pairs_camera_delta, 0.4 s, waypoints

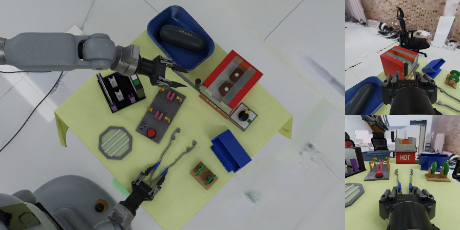R -41 189 1433, 59 -66 46, 78 61 -13, 43. L 39 -115 1301, 84 20 50, -10 97 -22, 44. Camera 1448, 0 -22 -98

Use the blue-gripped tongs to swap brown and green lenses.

R: position x=+9 y=-20 z=-32 rotation rx=+0.4 ry=+0.0 rz=+0.5 grip=-3 | L: position x=+30 y=+8 z=+15 rotation rx=+0.5 ry=+0.1 rz=+0.6 grip=-1
